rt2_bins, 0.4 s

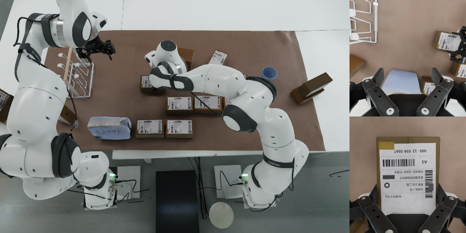R 502 140 36, 0 29 -96, 100 -3 -1, 85. L 460 344 318, -1 0 -100, 16 -99 0, 88. Camera -140 10 1135, 37 1 -93, -1 -100 -1

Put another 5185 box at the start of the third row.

0 128 128 128 127 127 128 126 128 128 128 128 128 128 0
